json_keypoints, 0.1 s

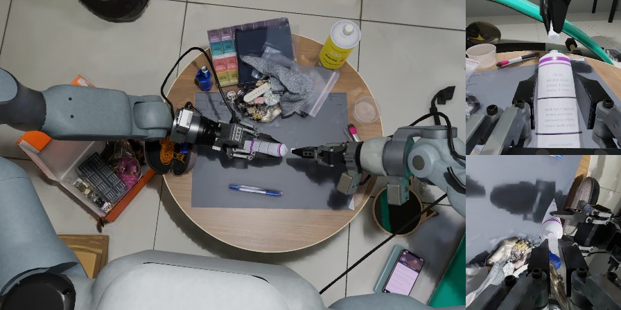R 323 -144 135, 8 78 -62, -37 60 71, 10. L 329 -99 101, -9 -97 -21, -100 9 0, 32. Camera 142 -20 1064, 17 2 -99, 12 -99 0
{"right": {"points": [314.2, -237.4, 208.9, 329.0, -152.7, 123.9, 317.7, -134.5, 145.5]}, "left": {"points": [338.9, 18.1, 125.6, 302.7, -96.6, 101.0, 354.4, -101.1, 100.9]}}

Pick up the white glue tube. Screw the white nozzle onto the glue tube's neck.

{"right": {"points": [315.5, -236.2, 207.0, 328.8, -148.1, 125.9, 321.3, -136.2, 140.2]}, "left": {"points": [338.9, 18.9, 125.3, 318.7, -97.3, 100.8, 338.6, -99.0, 100.8]}}
